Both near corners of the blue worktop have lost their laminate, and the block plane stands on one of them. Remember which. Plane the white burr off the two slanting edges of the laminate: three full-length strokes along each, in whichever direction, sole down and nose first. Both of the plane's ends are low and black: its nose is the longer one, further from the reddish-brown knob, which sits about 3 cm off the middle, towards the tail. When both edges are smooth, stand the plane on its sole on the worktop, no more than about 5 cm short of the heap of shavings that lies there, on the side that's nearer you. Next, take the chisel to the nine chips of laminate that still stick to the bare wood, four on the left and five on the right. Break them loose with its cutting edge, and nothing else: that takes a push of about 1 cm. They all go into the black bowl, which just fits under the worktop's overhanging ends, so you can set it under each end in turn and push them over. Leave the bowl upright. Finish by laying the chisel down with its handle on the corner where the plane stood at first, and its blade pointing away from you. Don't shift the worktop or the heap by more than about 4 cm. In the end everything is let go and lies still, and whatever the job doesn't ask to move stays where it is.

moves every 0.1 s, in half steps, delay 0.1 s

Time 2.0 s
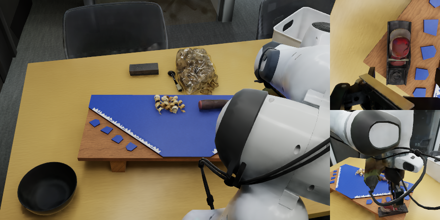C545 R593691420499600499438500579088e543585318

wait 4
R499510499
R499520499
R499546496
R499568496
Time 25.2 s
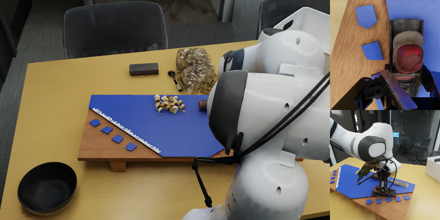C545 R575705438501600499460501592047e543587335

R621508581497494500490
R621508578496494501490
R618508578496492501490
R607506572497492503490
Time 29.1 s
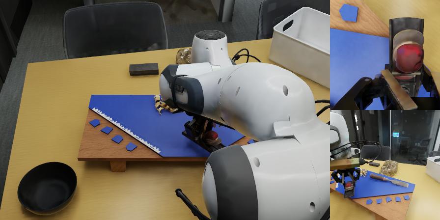C545 R523695411503600495436498423047e539587304

R391530432508458509490
R429530463508476509490
R455528485508486509490
R473522498507492510490
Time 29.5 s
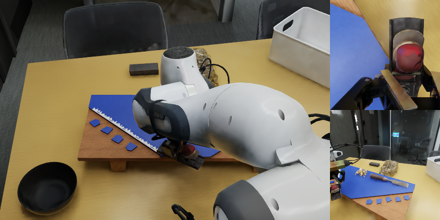C545 R510699404503600496448499414047e541588299

R479518504505494509490
R482514501504494507490
R483510500504494507490
R483508500504494507490
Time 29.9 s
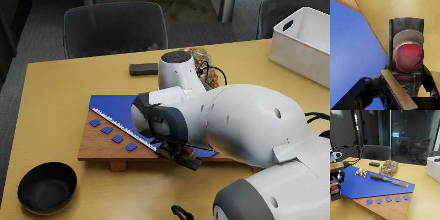C545 R509701404503600498449499414047e540588300

R484506498504494507490
R484506498504494507490
R487504495503496506490
R493504496
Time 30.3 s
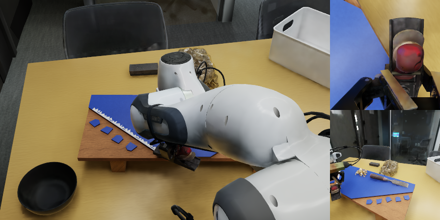C545 R508701404501600499450499413047e540588300

hold
hold
R501496499
R503496500
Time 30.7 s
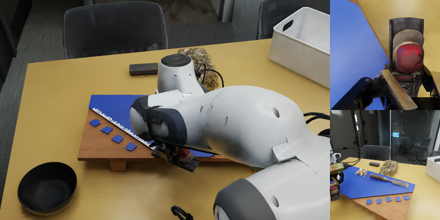C545 R507702404500600499451499413047e541588300

R501496499
R501496499
hold
hold
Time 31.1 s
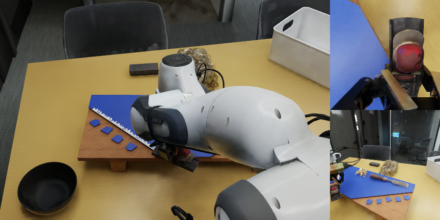C545 R507702404500600499451499413047e541588300

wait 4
R501506510
R502514520
R492518527
R482520534
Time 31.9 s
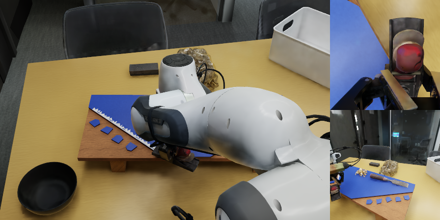C545 R507702404499600500451500413047e541588300

R468522542
R455520551
R438516562
R426516570
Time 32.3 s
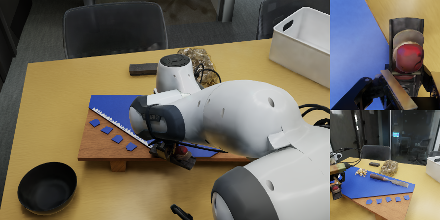C545 R503704408499600500452500412047e539587307

R410514580
R402516588496504498490
R397516592496504498490
R396518596497504497490
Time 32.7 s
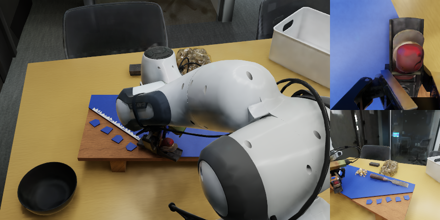C545 R493704416498600500453499412047e536585317

R396518599497504497490
R397518601499504496490
R397518601499504496490
R397516598497504494490
